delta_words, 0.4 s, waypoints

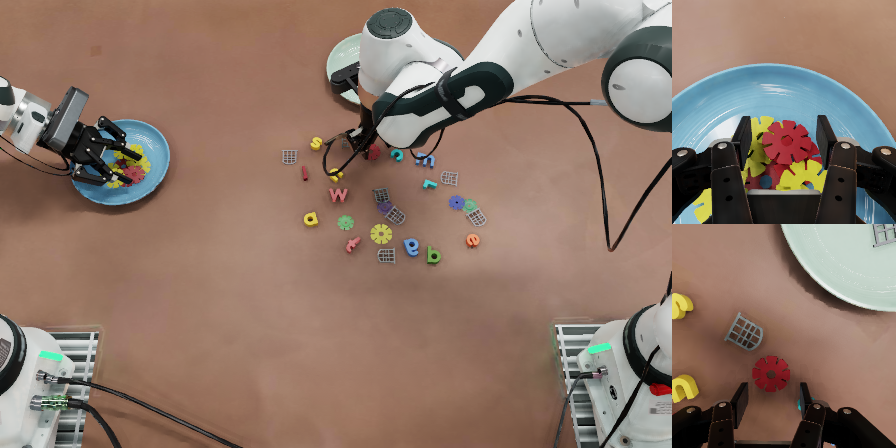R 87 1055 656, 1 100 0, 87 0 50, 53. L -404 1051 604, 77 62 -17, -21 -1 -98, 53. Camera 1083, 0 91 42, 100 0 0

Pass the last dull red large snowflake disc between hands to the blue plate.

R left 8 down 13 away 6 tipaway 0 close 1 L open 1
